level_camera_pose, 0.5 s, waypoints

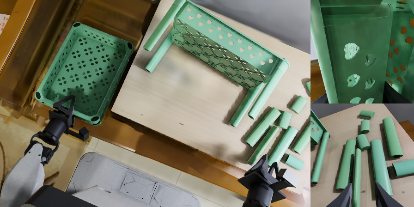R 299 970 -3, 41 53 74, 78 22 -59, 31. L -278 1204 193, 36 44 82, -18 90 -40, 51. Camera 1284, 0 99 16, 100 0 0
R575742249541553574578522441031 L431801298536544582482590460051

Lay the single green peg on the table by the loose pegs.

R575743249541553574578522441032 L429801295534555576478583449051
